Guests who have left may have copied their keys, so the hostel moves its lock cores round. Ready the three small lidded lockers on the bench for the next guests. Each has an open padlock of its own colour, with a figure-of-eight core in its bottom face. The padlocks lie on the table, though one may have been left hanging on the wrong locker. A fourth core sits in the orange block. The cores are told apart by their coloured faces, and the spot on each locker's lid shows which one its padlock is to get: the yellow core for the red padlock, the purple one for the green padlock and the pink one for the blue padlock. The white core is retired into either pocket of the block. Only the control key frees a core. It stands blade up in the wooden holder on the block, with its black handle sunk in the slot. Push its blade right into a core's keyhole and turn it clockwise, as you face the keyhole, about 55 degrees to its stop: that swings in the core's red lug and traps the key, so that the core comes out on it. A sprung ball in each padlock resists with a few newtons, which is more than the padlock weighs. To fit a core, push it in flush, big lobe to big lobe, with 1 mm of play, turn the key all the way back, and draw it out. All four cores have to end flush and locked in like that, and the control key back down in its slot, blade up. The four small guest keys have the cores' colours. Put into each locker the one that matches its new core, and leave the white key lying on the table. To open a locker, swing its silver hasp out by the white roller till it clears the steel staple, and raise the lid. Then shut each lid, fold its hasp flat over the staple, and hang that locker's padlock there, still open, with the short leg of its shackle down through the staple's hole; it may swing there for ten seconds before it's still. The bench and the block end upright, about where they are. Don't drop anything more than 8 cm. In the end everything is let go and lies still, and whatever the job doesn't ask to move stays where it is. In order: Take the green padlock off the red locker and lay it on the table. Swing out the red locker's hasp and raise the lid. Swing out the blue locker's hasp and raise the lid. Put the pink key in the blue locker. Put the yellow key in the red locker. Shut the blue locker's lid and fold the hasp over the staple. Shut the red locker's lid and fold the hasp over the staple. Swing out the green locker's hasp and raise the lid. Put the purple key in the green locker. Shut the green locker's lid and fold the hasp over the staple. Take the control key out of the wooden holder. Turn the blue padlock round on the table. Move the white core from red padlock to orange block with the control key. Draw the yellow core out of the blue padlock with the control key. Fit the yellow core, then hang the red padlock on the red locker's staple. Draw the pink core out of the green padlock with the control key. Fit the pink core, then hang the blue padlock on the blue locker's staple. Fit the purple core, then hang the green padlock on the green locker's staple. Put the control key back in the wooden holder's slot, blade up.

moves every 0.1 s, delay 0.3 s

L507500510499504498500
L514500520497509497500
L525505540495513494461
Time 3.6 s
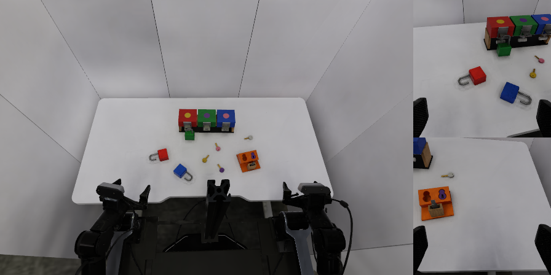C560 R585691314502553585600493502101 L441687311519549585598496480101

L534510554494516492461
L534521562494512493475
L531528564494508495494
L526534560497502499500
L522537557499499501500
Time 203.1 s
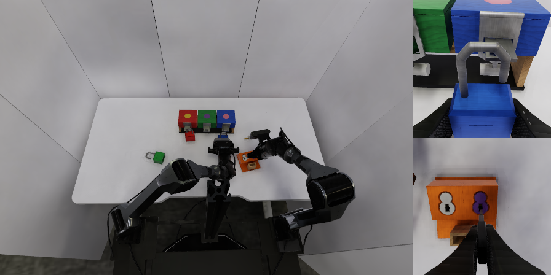C560 R561728360493595529597500525007 L523738387501536593600497500048

L501498499
hold
hold
R500502500 L501498506499500501490
R499504500500502501494 L502498514499499502490
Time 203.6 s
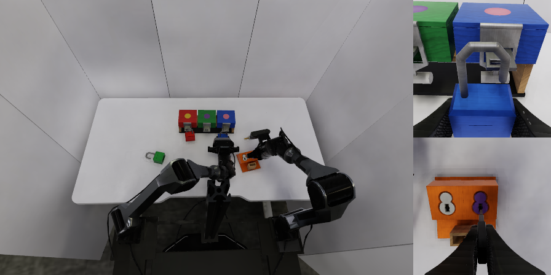C560 R561728360493595529597500525007 L523737388501533594600498500048

R499507501 L501498520
R500508502 L499502522
R500506502 L497506516
R500503501 L497506510
L497506505
L500506502
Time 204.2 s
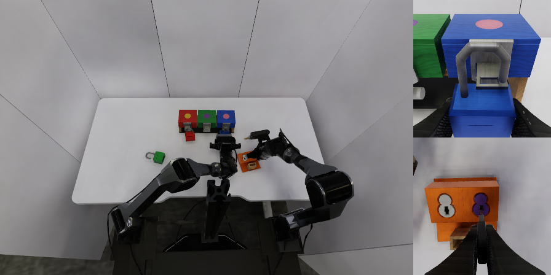C560 R561730361492595529597501523007 L525734392500532595600501500048

L501506501
L501506501
L500509501
L499512501
L499513501
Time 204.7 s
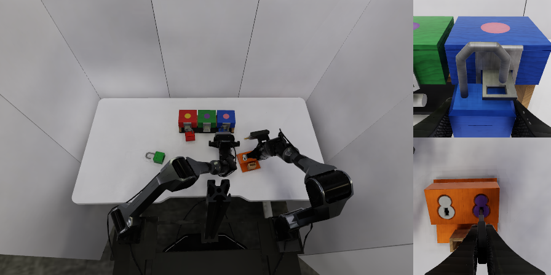C560 R561730361492595529597501523007 L524735394499532595600501500048

L499512501
L500507501
L500506500
L500502500
hold
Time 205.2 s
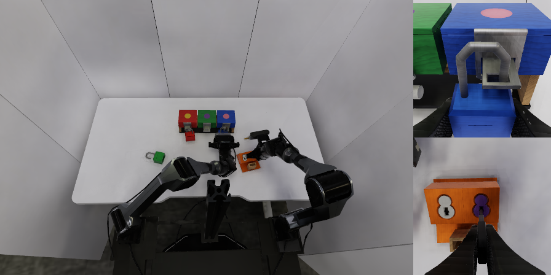C560 R561730361492595529597501523007 L524738395499534594600501501048

hold
hold
R500504501 L503504499
R500508502 L504508499
R500511503 L504511499
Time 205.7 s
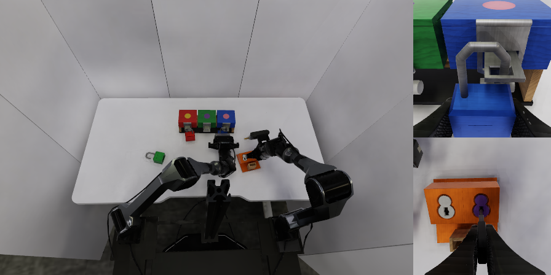C560 R561730361492595529597501523007 L523740394499535594600501501048

R500511504 L504512499501501501490
R500507503 L504507499
R500503501 L503502499
L502501498
L502501498
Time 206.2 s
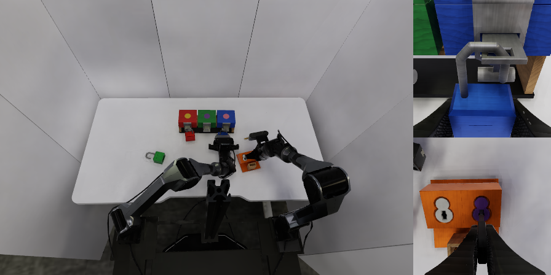C560 R560734362492595529597501524007 L524743394499535594600501501048

L502501498500500500514
L502501498500500500512
L502501498500501500510
L500503498
L499505498
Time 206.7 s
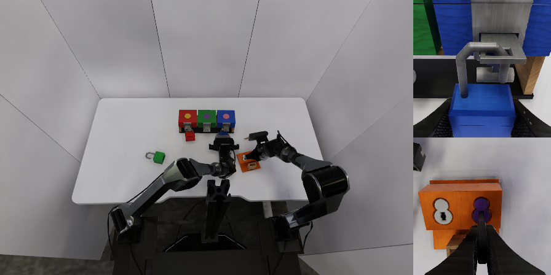C560 R560734362492595529597501524007 L524743395499534594600500501054

L498505498
L498501488
L498498477
L491491472495500496500
L483485471491500491500
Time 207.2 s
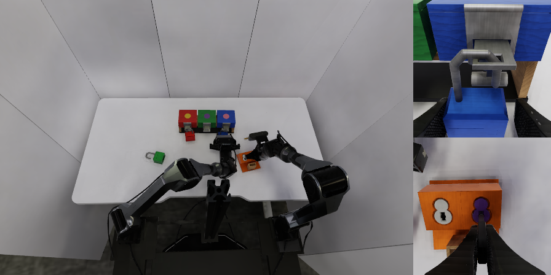C560 R560734362492595529597501523007 L525742394500533594600500500059

L457486484480497479506
L436490496470496470506
L426496501464494462500
L422497503463492459500
L432501494465491464500
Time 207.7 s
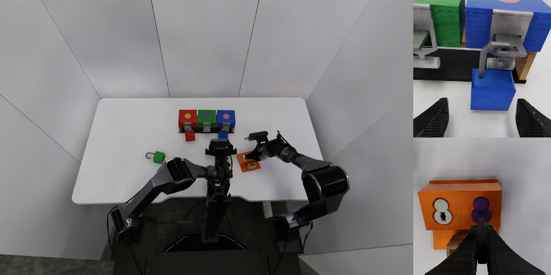C560 R560734362492595529597501523007 L518738384506544589599488499063

L441504487467491470500
L452505483470493476500
L458503483472492479500
L461499483473492480500
L462495484473491479500
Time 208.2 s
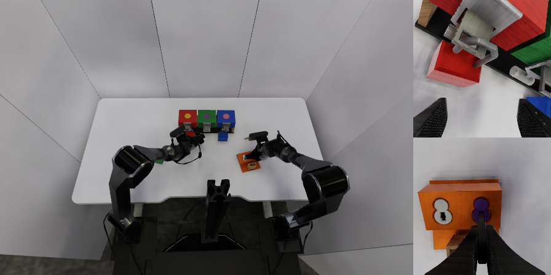C560 R560734362492595529597501523007 L490735384524571566581448526065

L449495478466485482500
L435496472458481486500
L425493469453477493500
L422488468451474498500
L434489471457475503500
